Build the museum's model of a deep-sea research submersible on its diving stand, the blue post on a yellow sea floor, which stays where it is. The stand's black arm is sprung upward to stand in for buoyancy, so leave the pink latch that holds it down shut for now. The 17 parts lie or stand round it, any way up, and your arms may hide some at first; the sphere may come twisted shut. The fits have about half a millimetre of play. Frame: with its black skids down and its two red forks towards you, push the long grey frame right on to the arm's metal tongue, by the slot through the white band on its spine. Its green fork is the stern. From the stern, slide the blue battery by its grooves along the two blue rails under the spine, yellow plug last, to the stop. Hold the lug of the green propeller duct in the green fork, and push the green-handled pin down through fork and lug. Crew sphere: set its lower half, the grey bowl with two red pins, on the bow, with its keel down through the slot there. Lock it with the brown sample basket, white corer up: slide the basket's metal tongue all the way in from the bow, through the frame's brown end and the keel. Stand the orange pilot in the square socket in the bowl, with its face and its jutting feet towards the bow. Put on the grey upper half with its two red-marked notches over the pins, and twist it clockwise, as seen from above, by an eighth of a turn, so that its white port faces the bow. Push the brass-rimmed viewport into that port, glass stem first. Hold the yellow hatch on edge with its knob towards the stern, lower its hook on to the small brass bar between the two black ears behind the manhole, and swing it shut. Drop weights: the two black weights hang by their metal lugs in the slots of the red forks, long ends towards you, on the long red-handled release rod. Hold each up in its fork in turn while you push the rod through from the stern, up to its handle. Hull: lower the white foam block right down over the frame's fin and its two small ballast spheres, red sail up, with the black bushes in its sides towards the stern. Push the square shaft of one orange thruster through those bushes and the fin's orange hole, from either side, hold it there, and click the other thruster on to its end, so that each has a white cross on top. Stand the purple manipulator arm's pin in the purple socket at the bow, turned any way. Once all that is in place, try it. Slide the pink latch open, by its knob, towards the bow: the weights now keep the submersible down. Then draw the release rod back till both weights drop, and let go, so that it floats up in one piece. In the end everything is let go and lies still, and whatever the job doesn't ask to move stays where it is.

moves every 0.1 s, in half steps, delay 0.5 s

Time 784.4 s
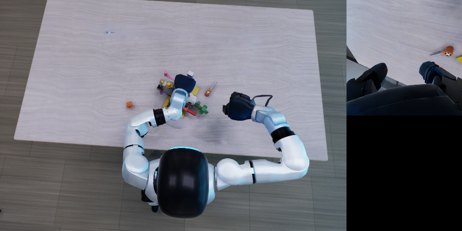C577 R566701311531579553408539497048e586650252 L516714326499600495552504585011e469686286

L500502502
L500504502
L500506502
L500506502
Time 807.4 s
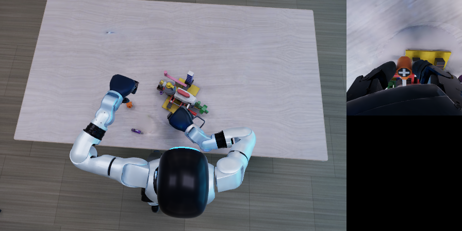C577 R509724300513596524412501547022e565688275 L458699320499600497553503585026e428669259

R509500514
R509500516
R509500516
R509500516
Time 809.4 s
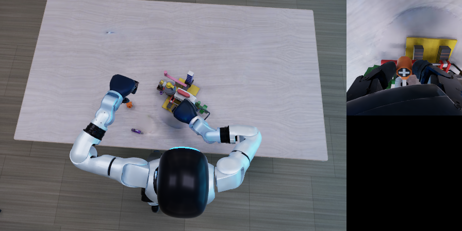C577 R513724308514596523411502547022e568684276 L458699320499600497553503585026e428669259

R513500519
R511498517
R511498513500502498490
R509498512
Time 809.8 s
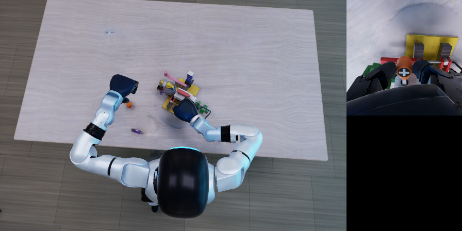C577 R514724309514596523411501546022e569683276 L458699320499600497553503585026e428669259

R509498512
R509498512
R509498512
R509498512
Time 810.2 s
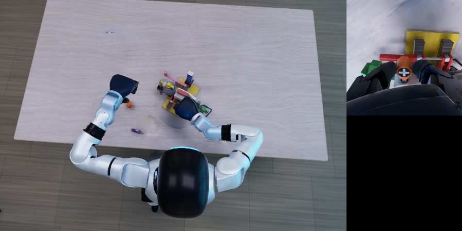C577 R515724311514596524411502547022e569683276 L458699320499600497553503585026e428669259

R509498512
R509500510
R506498508
R506498508
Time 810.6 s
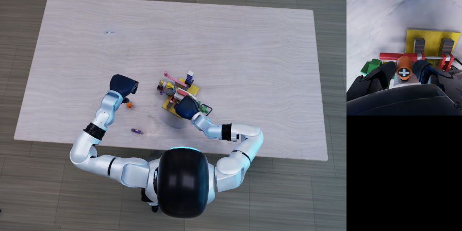C577 R515724311514596523411502546022e569682276 L458699320499600497553503585026e428669259

R506498506
R506498506
R506498506
R506498506
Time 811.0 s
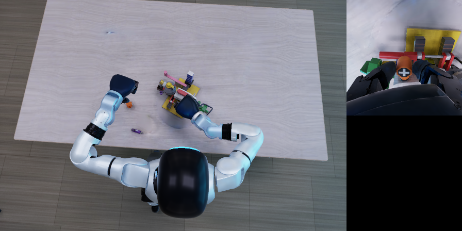C577 R515724312514596524411502546022e569682276 L458699320499600497553503585026e428669259

R506498506
R506500506
R506500506
R506500506
R504500506
R504500506
R504500506
R500500500500500500490
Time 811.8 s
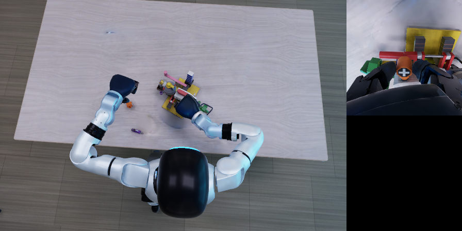C577 R515724312514596523411502546022e569682276 L458699320499600497553503585026e428669259

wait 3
R498500498
R498500496
R496500492
R493500490
R496500494
R496500496
R496500496
R496500498
R498500498
R498502500
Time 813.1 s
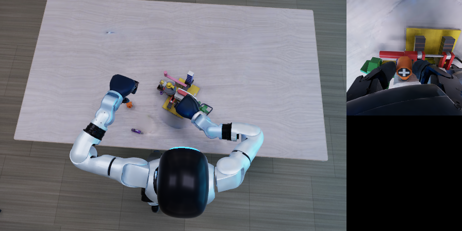C577 R516724312515596523412502547022e569682276 L458699320499600497553503585026e428669259

hold
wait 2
R496500498
R496500498
hold
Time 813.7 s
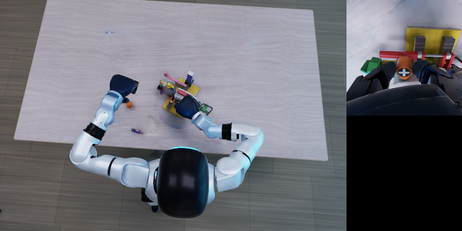C577 R516724312515596523412502547022e569682276 L458699320499600497553503585026e428669259

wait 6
R498500498500500502490
hold
hold
R498500500
hold
R500500502
hold
R502500502500502500490
R504498502
R506498502
R508498502
R508498502
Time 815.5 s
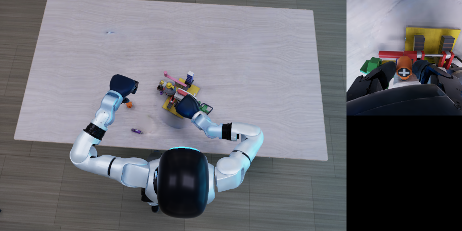C577 R516724312514596523412502547022e569682276 L458699320499600497553503585026e428669259

R508500504
R506502506
R506502506
R506500506
R506500504
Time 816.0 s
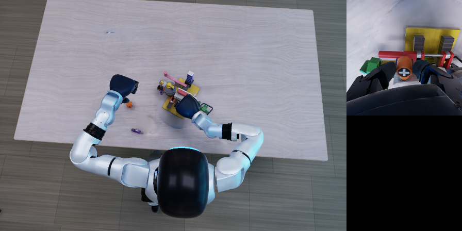C577 R516724312514596523412501547022e569682276 L458699320499600497553503585026e428669259

R506500504
R506500504
R506500504
R506500504
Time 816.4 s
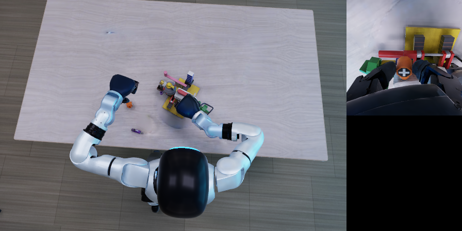C577 R516724312514596523412501547022e569682276 L458699320499600497553503585026e428669259

R506500504
R506500502
R504500502
R504500502
R504500502
R504500502
R504500502
R504500502
R504500502
R504500502
R500500500
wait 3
R496500500500500500520
R494500502500498500520
R494500502500498500516
R492500498500496502510
R490500495498496502508
R490500495498496502507
R490500495498496502506
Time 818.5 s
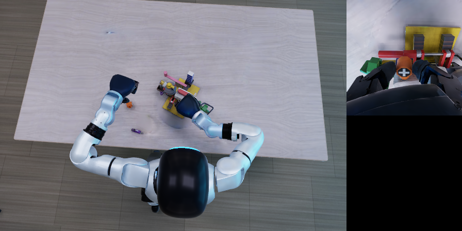C577 R517724313515596523413502549026e569682276 L458699320499600497553503585027e428669259

R490500495498496502505
R490500495498496502505
R492502494498496502505
R494500496500496500505
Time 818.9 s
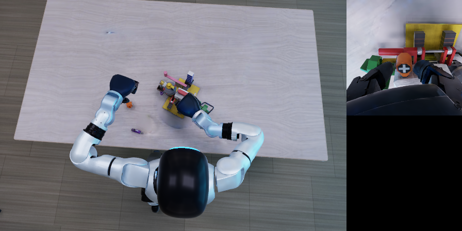C577 R517724314515596523413502549031e569682276 L458699320499600497553503585027e428669259

R496500498500498500505
R496500498500498500505
R498500498500498500505
R498500498500498500505
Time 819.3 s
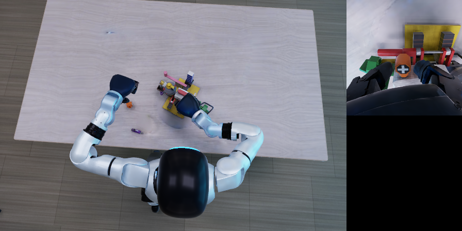C577 R516724313515596523413502548031e569682276 L458699320499600497553503585027e428669259

R498500498500498500505
R498486496500498500505 L496522498504512504506
R495470490 L492542498510526505506
R513454489500500504500 L486558499515536509508
R535446490498504506500 L486560499517538511508
R562454494496506508500 L488556497515536511510
R566464494496502508500 L488552497513532511509
R560476497496500508500 L490544497510526507508
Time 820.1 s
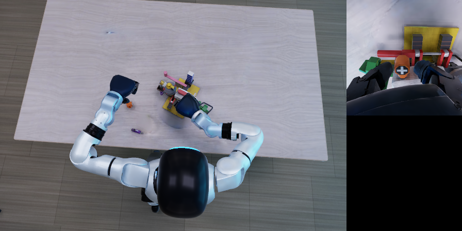C577 R515722312514596523412502547032e571680276 L457702319498600500558502581027e428670258

R554480493494498508500 L490544497508526508509
R564480494496500506500 L492546496510528507508
R560482493496500506500 L492544496509526510507
R560484493 L490546495509526510509
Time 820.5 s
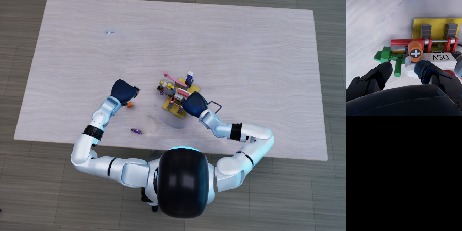C577 R525713312512597522414499551032e577674272 L455711319493599511573498568032e428672257

R568482496496502502500 L490546495509528510508
R568484498 L490546495508524508507
R568484498498500498500 L490546495508526508506
R568482500 L490544495508526508506
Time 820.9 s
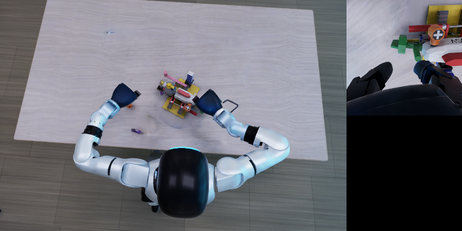C577 R537709312510597522414497552032e584665263 L453718318491598518583497556035e429675258

R564482500500498498500 L490540495508524508505
R544488501 L492532492502516506505
R536490502500498500500 L496526496500510504505
R538490502500500498500 L498522498500506502505
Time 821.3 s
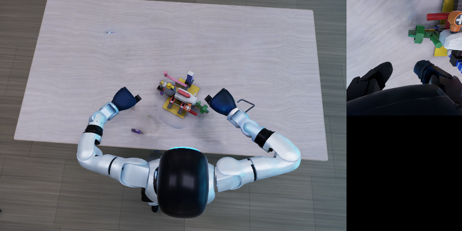C577 R548706311510597521414498551032e587658256 L452725318491596527590497543038e430678260

R542488502502500496500 L500522498500506502505
R536490500 L498518500500504502505
R530492500 L498516502500504502505
R526492502502500498500 L500514500500504500505
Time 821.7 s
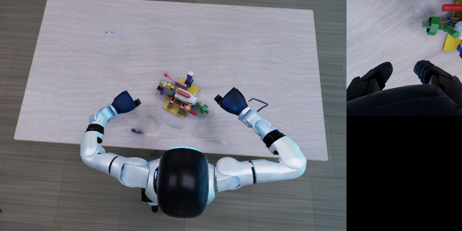C577 R556703311510597521413499549032e587654252 L450730318490594531595499533038e432680262

R526492502 L500514498
R526492502 L502512498
R526492501500502498500 L502512500500504502500
R522494501 L502510500
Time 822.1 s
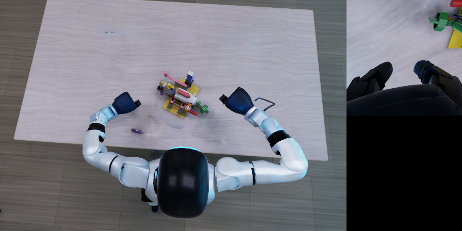C577 R561702311512597522412500548032e587653251 L450733318490594532595500530038e433681263

R516496501 L502508498
R512496501 L502504498
R510496501 L504504498
R510496501 L504504498
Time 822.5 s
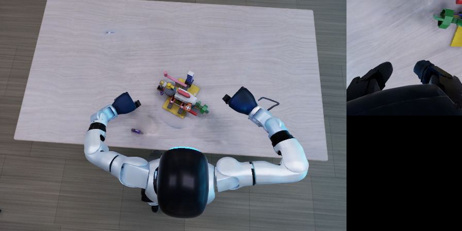C577 R564701311512597522412500547032e587653250 L449735318490594533596500529039e433682264

R510498503 L504504498
R510498501 L504504498
R510498501 L504502498
R508498502 L504502498
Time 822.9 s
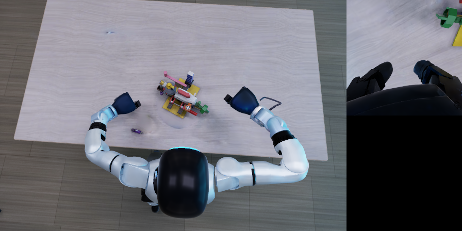C577 R565701311513597522411501546032e587652250 L449736318490594533596501528039e434682264

R508498502
R508498502
R508498502
R508498502
R508498502
R506498502
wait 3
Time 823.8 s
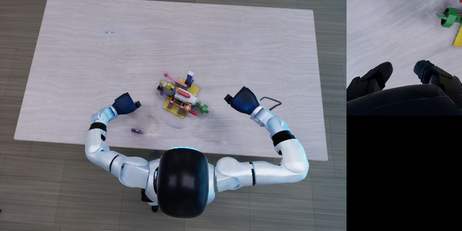C577 R565701311513597523412501547032e587652250 L449736318490594533596501528039e434682264

hold
L498510504
L494518508
L490524509
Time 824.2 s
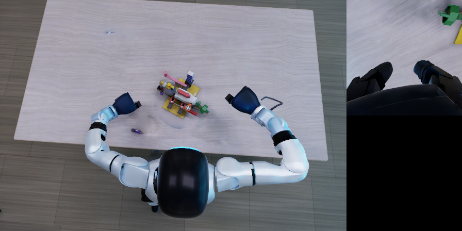C577 R566701311514596523412501547032e587652250 L449736318490594533596501528039e434682264

L486524503
L490524501
L490522501
L492520500
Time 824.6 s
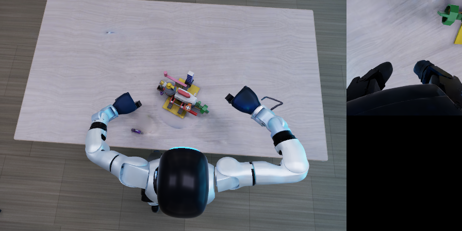C577 R566700311513597523412501548032e587652250 L450736319492594534596498528039e435683265

L492520498
L492514496
L494510496
L496506496
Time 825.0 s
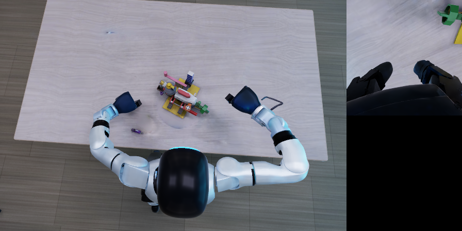C577 R566700311513597523412501548032e587652250 L450739320492594534596498528039e437685268

L496506496
L498504496
L498506496
L498504496
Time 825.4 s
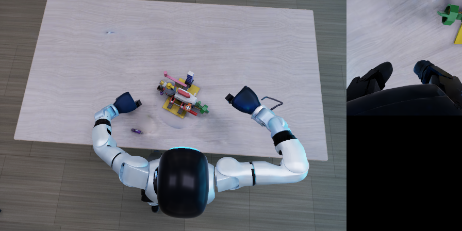C577 R566700311513597523412501548032e587652250 L449741321491594533596499528039e439686270

L498504496
L498506496
L498506496
L498506496
L496506496
L498506496
L498506496
L498504498
L498504496
L498504496
L498504496
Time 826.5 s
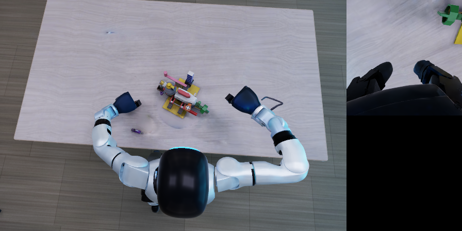C577 R566700311513597522412501548032e587652250 L449741321491594533596499528039e439686270

L498506496
L498506496
L498506496
L498504496
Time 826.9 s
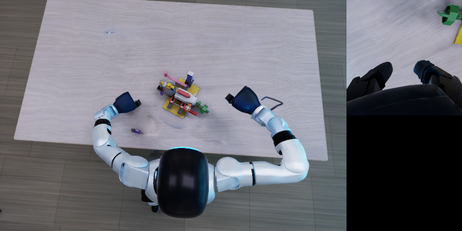C577 R566700311513597522412501548032e587652250 L449741321491594533596499528039e439686270

L498504496
L500504496
L498504496
L498504494
L496506494
L496506494496500502460
L496504496498500502460
L498504496498500500471
L498504496498500500478
L498504496498500502478
L498504496498502502478
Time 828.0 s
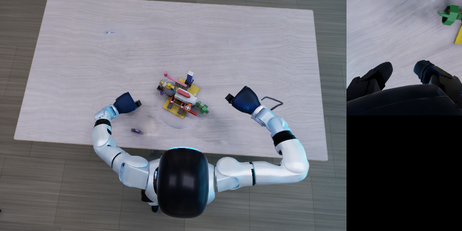C577 R566700311513597522412501548032e587652250 L449741320491594533596499528031e439686270

L498504496
L498504496
L498504496
L498504496
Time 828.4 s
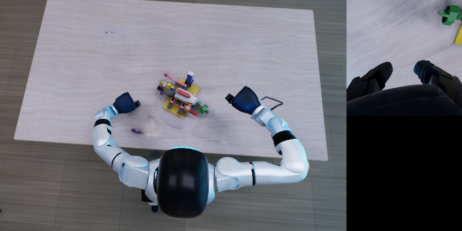C577 R566700311513597522412501548032e587652250 L448741320491594533596499528025e439686270

L498504496
L498504496
L500504496
L500504496
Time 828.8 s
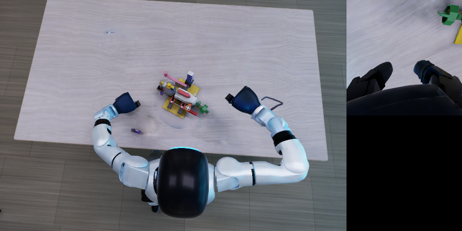C577 R566700311513597523412501548032e587652250 L448741320491594533596499527025e439686270

L500504496
L498502496
L498502496
L500504496
L498504496
L498504496
L498504496
L498502496
L500502496
L498502496
L498504496
L498504496
L498502496
L498502496
L498504496
L498504498
L498504496
L498486496
L498468496
L518442495498500494490
L542422498501500484490
L576420490501504474490
